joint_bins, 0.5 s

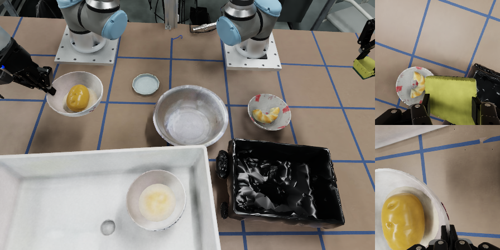R joints 61 -102 121 -103 -73 -25, 412 -357 192, 2 31 -95, -8 -95 -31, 6. L joints -57 -81 -94 -93 92 -75, 435 506 366, 0 0 -100, 94 35 0, 47. Camera 870 18 798, -50 6 -86, 1 100 6

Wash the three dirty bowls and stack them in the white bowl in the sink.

129 130 126 128 128 130 0 128 128 128 128 128 128 21
